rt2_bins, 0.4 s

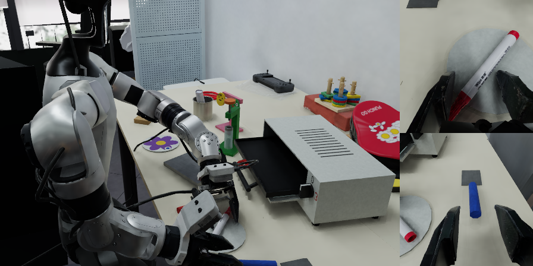R 189 -352 69, 90 -7 -43, -7 -100 1, 39. L 240 -201 15, -6 -77 -63, -100 9 -1, 49. Camera -17 -776 510, 30 85 -42, 94 -33 0

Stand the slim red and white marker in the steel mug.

0 128 128 128 128 128 128 131 127 128 128 127 127 128 159
